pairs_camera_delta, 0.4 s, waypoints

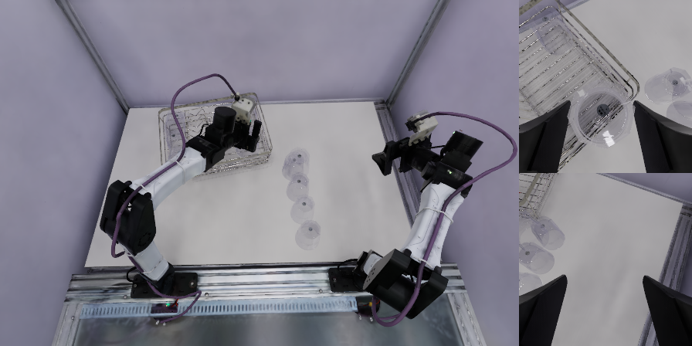R 367 -64 806, -38 -53 76, 91 -37 19, 90. L -39 -130 933, 44 -43 79, 87 41 -26, 71. Camera 947, -2 -51 -86

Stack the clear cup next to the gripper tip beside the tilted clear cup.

R: position x=-5 y=+1 z=-3 rotation rx=+1.6 ry=-2.2 rz=-1.7 grip=+1 | L: position x=+19 y=+37 z=-47 rotation rx=+2.1 ry=-0.3 rz=-4.8 grip=-40
